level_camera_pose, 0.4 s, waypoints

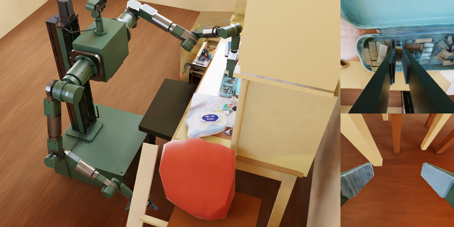R -101 1864 1162, 67 70 -25, -35 -1 -94, 86. L 326 1271 1649, 0 100 1, -30 1 -96, 11. Base. Camera 1308, 0 69 73, 100 0 0
R475966541567570475465499406086 L581818662500600501470501404011 B500500500

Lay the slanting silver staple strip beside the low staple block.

L581818662500600501470501405024
